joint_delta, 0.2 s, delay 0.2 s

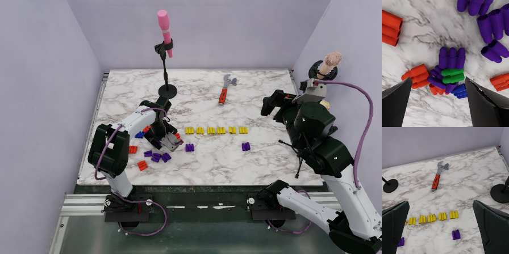R joints 33 45 73 -38 35 17, 242 -251 403, 99 -4 -15, -7 -98 -18, 87. L joints -24 99 69 -59 8 110, 296 189 63, -4 -12 -99, -73 69 -5, 69. Camera -174 46 947, 51 -1 -86, -1 -100 0

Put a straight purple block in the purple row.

L514476479481479529501
